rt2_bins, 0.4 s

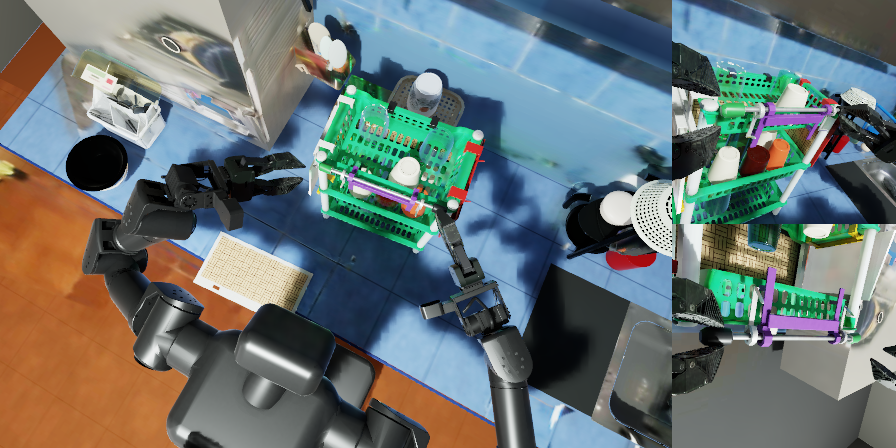R 488 -154 490, 63 76 17, -25 -2 97, 20. L 421 162 518, 65 -64 -41, -58 -6 -82, 32. Camera 124 -81 1435, 24 12 -96, 46 -89 0

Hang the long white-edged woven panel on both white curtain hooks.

0 128 128 130 129 128 127 165 130 130 119 130 121 130 186
